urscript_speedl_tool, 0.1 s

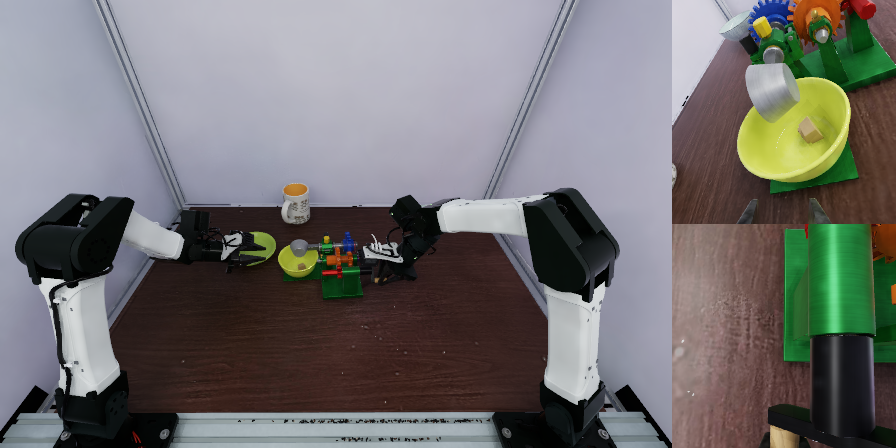R 122 595 498, -50 86 -5, -10 0 100, 13. L -202 578 576, 91 33 25, 9 44 -89, 26. Camera 665, 0 63 77, 100 -1 0

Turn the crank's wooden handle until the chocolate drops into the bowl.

speedl(in_tool([0.015, 0.019, -0.038, 0.02, -0.01, 0.01]), a=5) # right
rq_move(228) # right
speedl(in_tool([0.000, 0.000, 0.000, 0.00, 0.00, 0.00]), a=5) # left
rq_move(187) # left
